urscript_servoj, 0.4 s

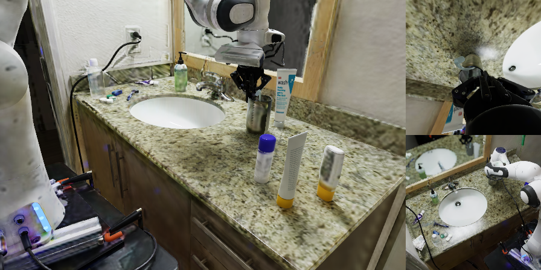R joints -4 20 -8 -111 8 139 -26, 642 -125 103, 18 2 -98, -14 99 0, 8. Camera -89 -585 377, 67 60 -43, 68 -74 2
servoj([-0.0661, 0.3503, -0.1472, -1.9302, 0.1445, 2.4227, -0.4549])
rq_move(232)

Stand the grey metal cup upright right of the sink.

servoj([-0.0674, 0.3588, -0.1450, -1.9254, 0.1493, 2.4180, -0.4568])
rq_move(159)
